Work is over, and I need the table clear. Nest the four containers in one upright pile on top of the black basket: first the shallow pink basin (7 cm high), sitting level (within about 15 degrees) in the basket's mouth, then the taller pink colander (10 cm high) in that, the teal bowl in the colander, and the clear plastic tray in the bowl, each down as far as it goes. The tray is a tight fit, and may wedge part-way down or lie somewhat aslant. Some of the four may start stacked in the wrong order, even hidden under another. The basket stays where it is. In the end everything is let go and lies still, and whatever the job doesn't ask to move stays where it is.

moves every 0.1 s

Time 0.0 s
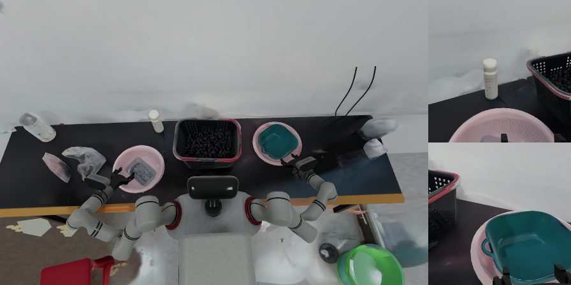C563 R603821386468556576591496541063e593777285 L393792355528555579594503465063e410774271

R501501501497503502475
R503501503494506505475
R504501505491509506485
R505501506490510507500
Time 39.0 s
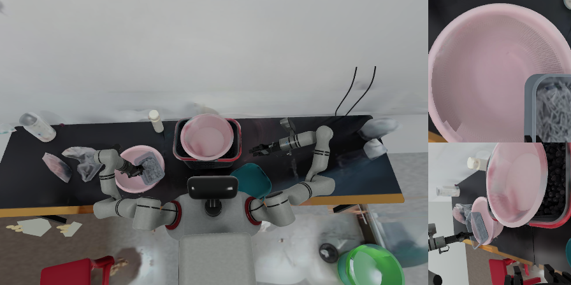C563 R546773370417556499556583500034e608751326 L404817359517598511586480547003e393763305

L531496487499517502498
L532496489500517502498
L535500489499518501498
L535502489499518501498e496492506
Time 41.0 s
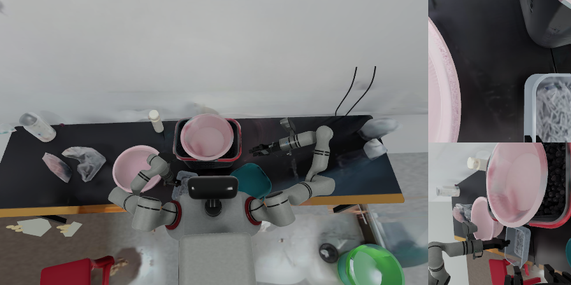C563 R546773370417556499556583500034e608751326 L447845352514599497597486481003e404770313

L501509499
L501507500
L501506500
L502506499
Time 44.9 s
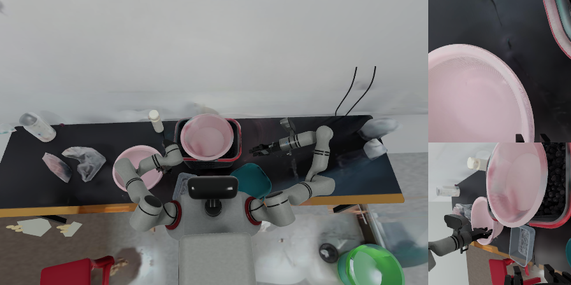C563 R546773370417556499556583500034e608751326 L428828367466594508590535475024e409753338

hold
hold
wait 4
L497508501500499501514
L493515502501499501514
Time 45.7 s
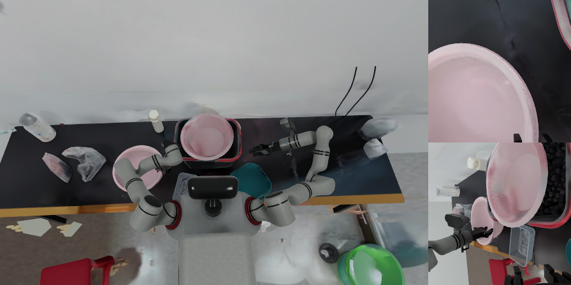C563 R546773370417556499556583500034e608751326 L426830367464593509590537477033e408753338

L494517501501500500508
L495515501
L497512501
L499508500
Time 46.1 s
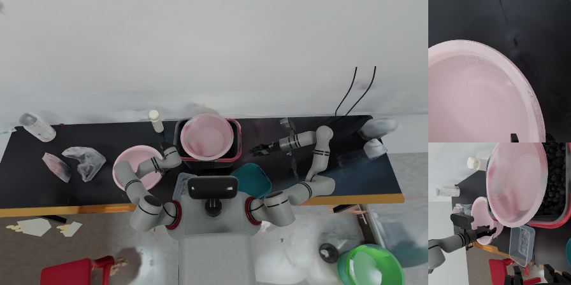C563 R546773370417556499556583500034e608751326 L424835368464593509590537477037e407755335

L499506500
L499506500
L499506500
L500506500
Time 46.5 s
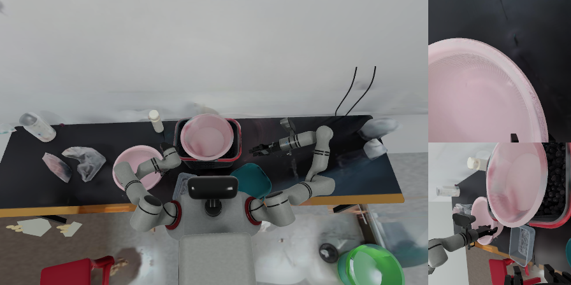C563 R546773370417556499556583500034e608751326 L423838368464593509590537477037e407756335

L500505500
L500505499
L499505500
L500503500
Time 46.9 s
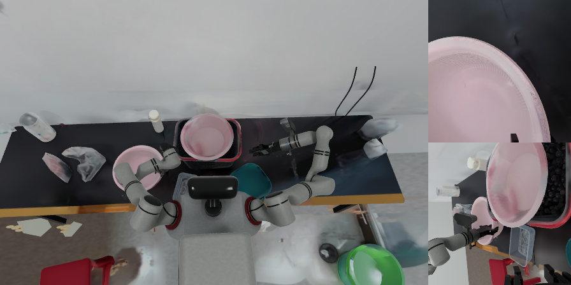C563 R546773370417556499556583500034e608751326 L422839368464593509590537477037e407756334

hold
hold
hold
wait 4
L500500500500500501463
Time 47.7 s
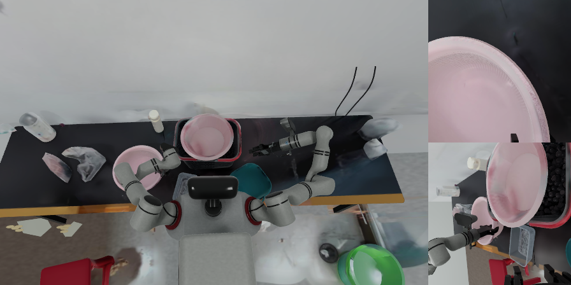C563 R546773370417556499556583500034e608751326 L422840368464593509590537477031e407757334

L500500500500500501463
L500499500500500500477
hold
hold
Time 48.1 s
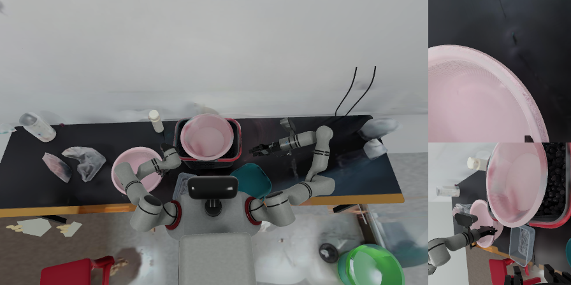C563 R546773370417556499556583500034e608751326 L423840368464593509590537477003e407756334

hold
hold
L499488500
L500476500
L501460503500502500498
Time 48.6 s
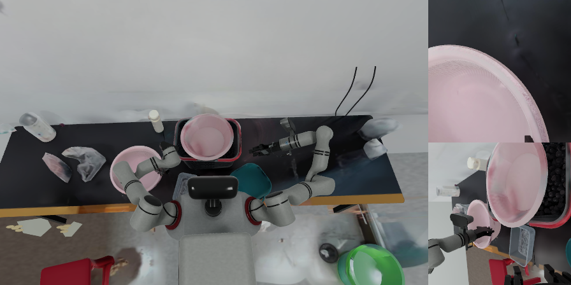C563 R546773370417556499556583500034e608751326 L423833368465593509590536476003e406754335

L502450504500505500498
L503448509501511500498
L506450511500516500498
L508457512500518500498
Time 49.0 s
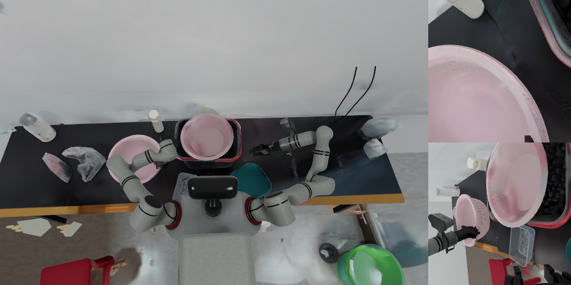C563 R546773370417556499556583500034e608751326 L425813371467593515584536460003e404742340

L508463512501519499498e493462507
L509466511500518499498e492461504
L510466513501518500498
L515466513501518499498
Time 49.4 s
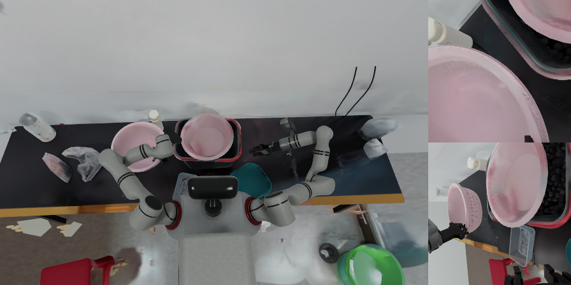C563 R546773370417556499556583500034e608751326 L429799376474594523570535438003e402729341

L517466512500518499498
L521465512501518499498e504469503
L523464511501518499498e506468503
L531466510501518499498
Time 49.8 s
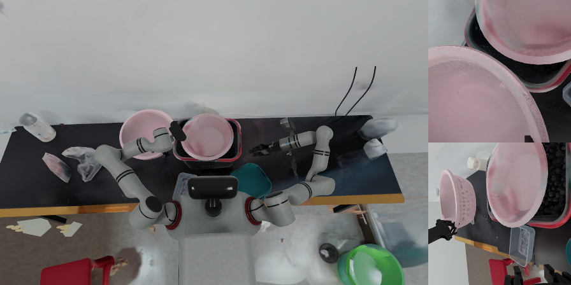C563 R546773370417556499556583500034e608751326 L438784381482594529551535421003e404719343

L537469509501518499499
L539479505500516499498
L537487502500513499498
L536490500500512499498e520487508
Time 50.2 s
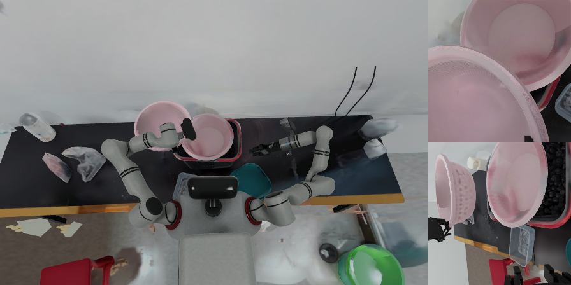C563 R546773370417556499556583500034e608751326 L452776383490594533533534412003e412714347

L521494500500507500498e511488503
L523497500501507500498
L530499499500509500498
L540499498500512499498
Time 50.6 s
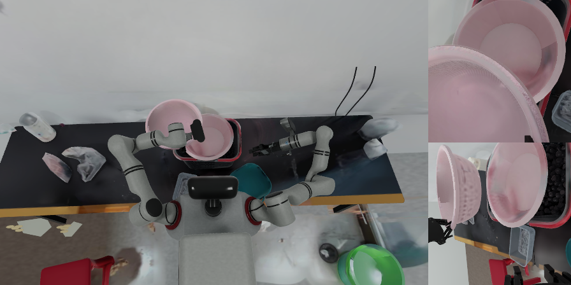C563 R546773370417556499556583500034e608751326 L463775383494594534522535409003e418711350

L525499499500507499498
L525502499500507499498
L531505498500509500498
L539507497500511499498
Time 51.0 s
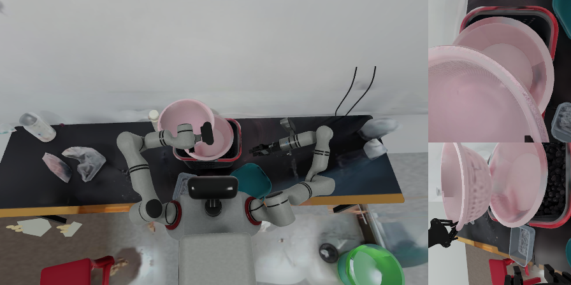C563 R546773370417556499556583500034e608751326 L475776383499594534511534407003e425712353

L524504499500507499498
L521508499500506499498
L523512499501506500498
L525513497500507499498
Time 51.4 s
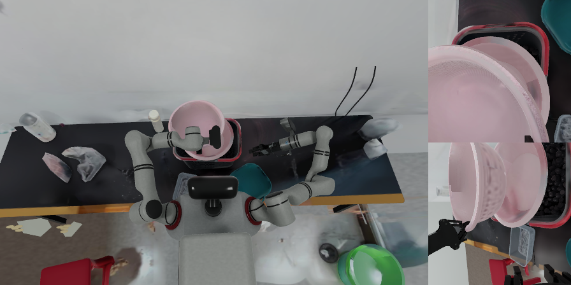C563 R546773370417556499556583500034e608751326 L484780383503594535503535406003e431714354

L520510498500505499498
L511505499
L506507499
L504510500500501500498
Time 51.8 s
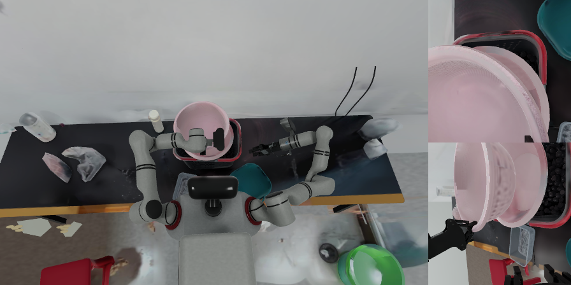C563 R546773370417556499556583500034e608751326 L488783383504594535500535406003e434716355

L504511499
L504508499
L503507499
L503506499
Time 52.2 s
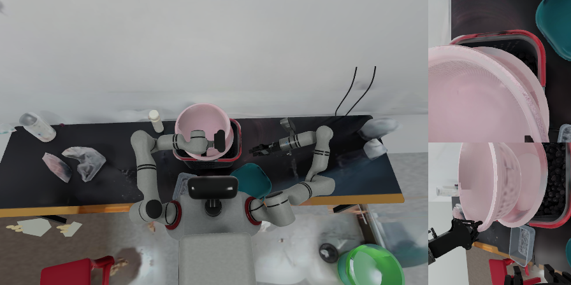C563 R546773370417556499556583500034e608751326 L489786383504594535499535406003e434718355

L502506499500501500498
L503505499
L502506499
L502504500
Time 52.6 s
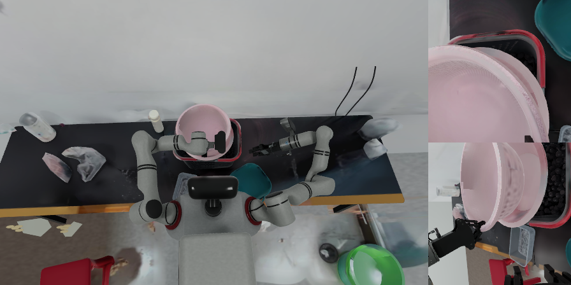C563 R546773370417556499556583500034e608751326 L490788383504594535498535406003e435719355

L501502500
hold
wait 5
L505510501498501501498
L509519501497501502498
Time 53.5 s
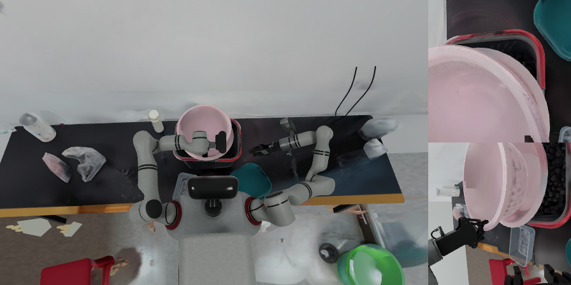C563 R546773370417556499556583500034e608751326 L491791383504594533498533406003e436720356

L507513500
L505511500
L504514501499500500498
L503516499
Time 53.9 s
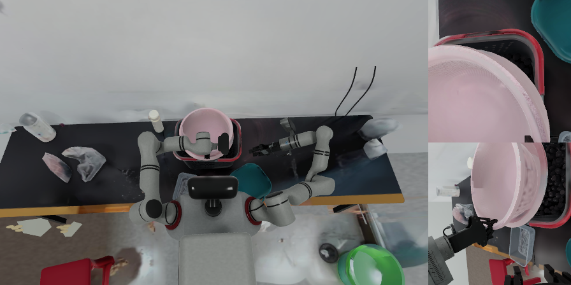C563 R546773370417556499556583500034e608751326 L493797383503595531497532405003e438723356

L502512500
L501509499
L500507499
L500506499
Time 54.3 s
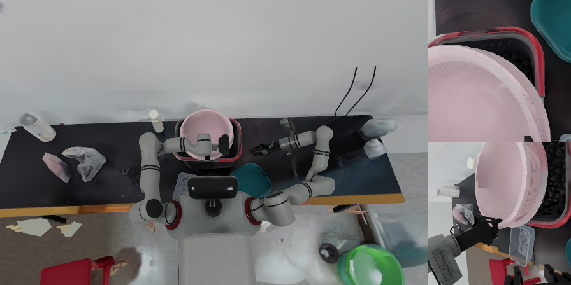C563 R546773370417556499556583500034e608751326 L493801383503595531497531405003e438726356

L501506499
L501505500
L501505500
L501505499
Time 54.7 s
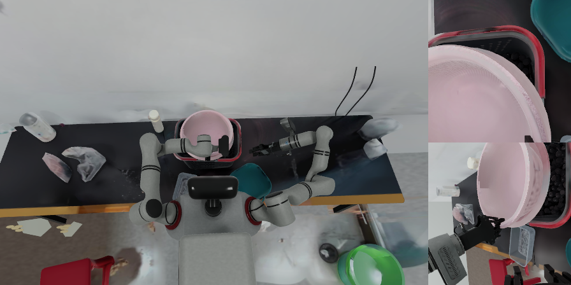C563 R546773370417556499556583500034e608751326 L494803384503595531497532405003e439727356

L500504499
L500502498
L501501498
L501501498
L501501498
L501501498
L501500498
L501500498
L501501498
L500501498
hold
